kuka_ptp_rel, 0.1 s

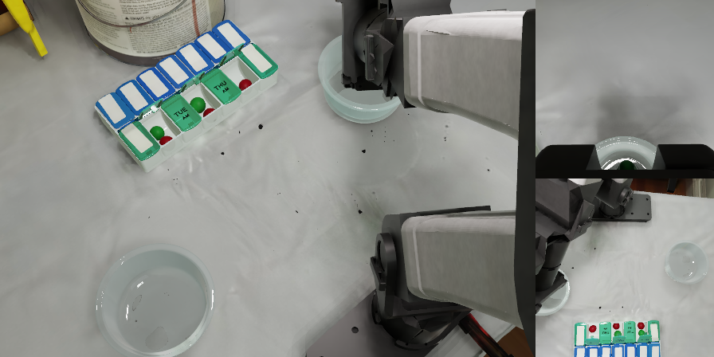R joints -34 67 19 3 2 2, 218 -154 23, 56 -43 -71, -60 -80 0, 13. Camera -21 186 558, 34 -29 -89, -64 -76 0

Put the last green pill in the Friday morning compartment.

PTP_REL {A1 0.09, A2 -2.75, A3 1.54, A4 -4.04, A5 -0.28, A6 -0.14}
GRIP(4.1)
